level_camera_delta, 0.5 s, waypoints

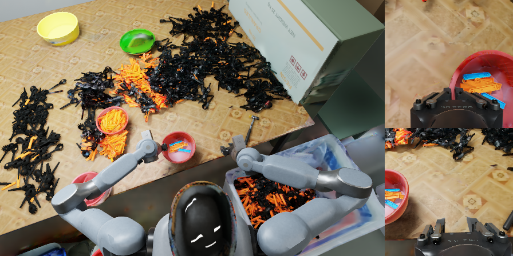R 143 1143 526, -22 79 57, 94 0 35, 41. L -187 1231 547, 12 91 39, 94 -23 26, 8. Camera 1293, -2 87 48, 100 2 0

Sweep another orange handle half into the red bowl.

R500499501500500500499 L500507501500500500492
